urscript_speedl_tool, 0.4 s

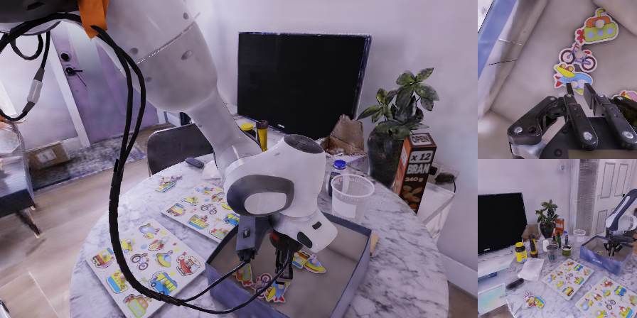R 62 540 417, -10 99 3, 10 -2 99, 23. Camera 599, -3 48 88, 100 6 0

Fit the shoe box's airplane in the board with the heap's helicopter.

speedl(in_tool([0.004, -0.004, 0.027, 0.00, 0.00, 0.00]), a=5)
rq_move(189)
